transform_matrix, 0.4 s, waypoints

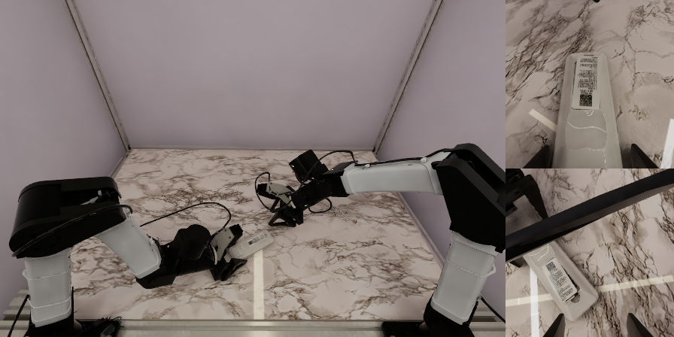R 289 -63 87, 8 64 -76, 99 -14 -2, 50. L 214 41 13, 45 -74 -50, -86 -52 0, 66. Camera -159 9 644, 77 -1 -64, 0 -100 2
right matrix: 0.125 0.989 0.077 0.289 0.750 -0.145 0.645 -0.063 0.649 -0.022 -0.760 0.087; gripper: 0.050
left matrix: 0.257 -0.856 0.448 0.214 -0.431 -0.517 -0.740 0.041 0.865 -0.003 -0.502 0.013; gripper: 0.066

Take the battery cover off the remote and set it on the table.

right matrix: -0.132 0.977 -0.169 0.273 0.730 0.211 0.650 -0.059 0.671 -0.038 -0.741 0.067
left matrix: 0.267 -0.848 0.458 0.217 -0.411 -0.530 -0.742 0.040 0.872 0.010 -0.490 0.017
